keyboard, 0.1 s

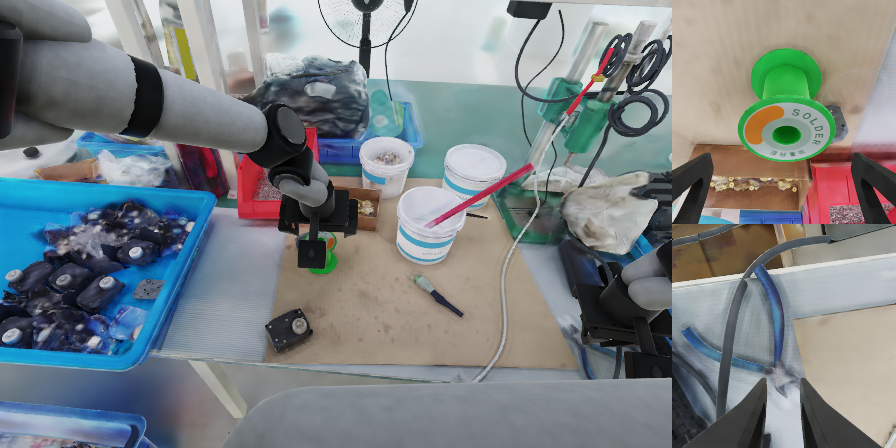R 394 490 230, 10 99 -2, -97 10 24, 21. L -31 454 425, 2 96 26, -100 0 7, 86. Base. Camera 546, -1 72 70, 100 1 0

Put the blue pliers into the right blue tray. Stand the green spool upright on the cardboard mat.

R> d2 f11 s1 x1 L> f7 s2 z2
